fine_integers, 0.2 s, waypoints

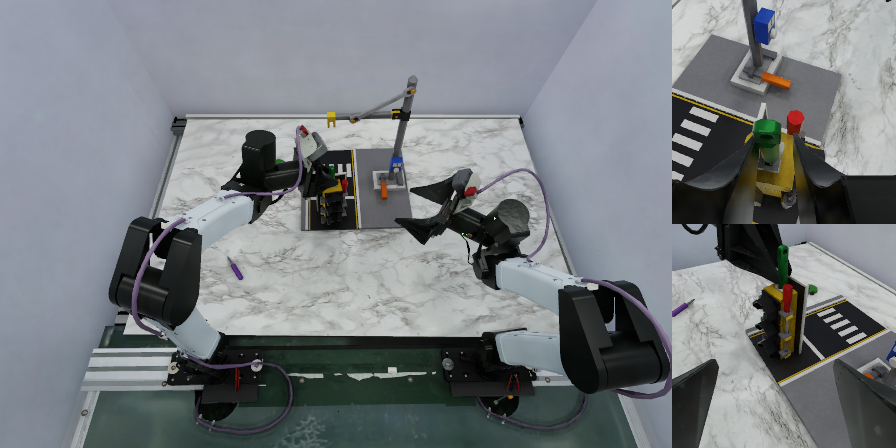R 303 -123 198, 49 87 8, 87 -49 1, 85. L 392 43 180, 38 -90 -23, -92 -39 3, 23. Camera -108 40 840, 49 -1 -87, -1 -100 0
30289,-12333,19822,-14993,-8894,-16335,8496,39192,4266,18004,17042,-10990,13278,2344

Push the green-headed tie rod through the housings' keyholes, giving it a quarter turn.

30575,-12337,19809,-15165,-8681,-16504,8196,39356,4402,18538,17150,-10948,13397,2614
